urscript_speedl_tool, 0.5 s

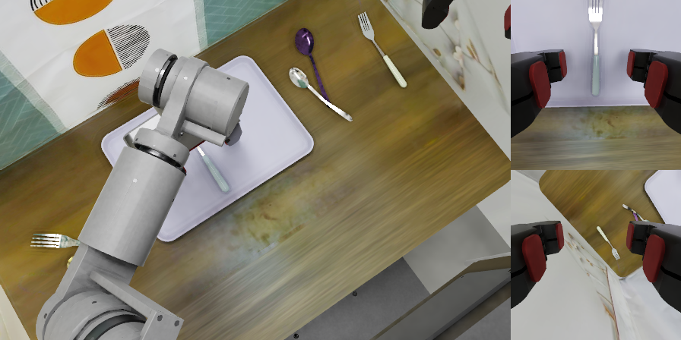R 337 702 420, -2 100 -3, -99 -2 13, 106. L -105 967 282, 1 99 10, 85 -6 52, 106. Camera 1032, 0 97 25, 100 0 0

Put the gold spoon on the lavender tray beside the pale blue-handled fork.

speedl(in_tool([0.000, 0.000, 0.000, 0.00, 0.00, 0.00]), a=5) # right
rq_move(0) # right
speedl(in_tool([0.002, -0.003, -0.001, 0.01, 0.01, 0.03]), a=5) # left
rq_move(0) # left
